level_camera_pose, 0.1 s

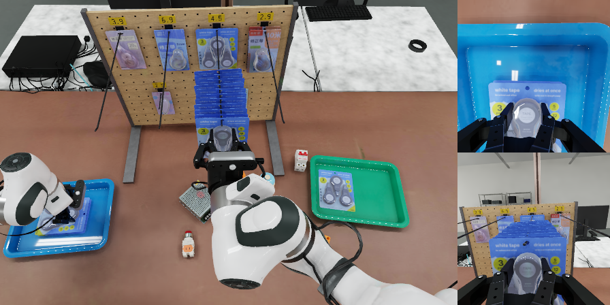R -14 574 428, -5 12 99, 100 2 5, 47. L -543 973 384, -4 100 -1, 8 -1 -100, 47. Camera 1010, 0 84 55, 100 0 0
R497644357495512599600502505047 L364743346496600499508499400047

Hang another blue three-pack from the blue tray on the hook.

R496644361495505600600500505013 L364743346496600499508499400007
